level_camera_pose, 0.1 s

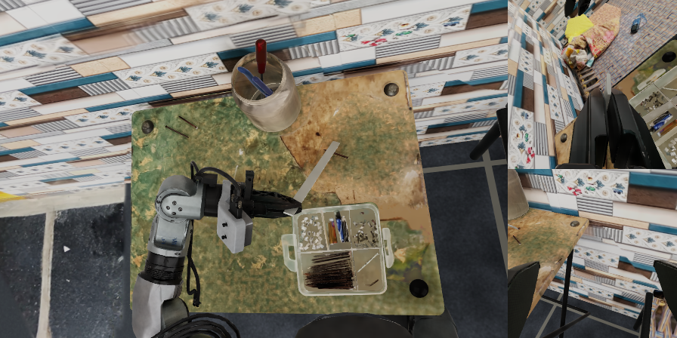R 267 677 101, -41 28 87, 91 6 42, 82. L -100 615 99, 94 34 -8, -28 61 -74, 2. Camera 870, -25 94 25, 97 25 0
R567669275459528587591506542082 L475654275594534492472561426002

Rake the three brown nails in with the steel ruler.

L474654274594533489470562428000
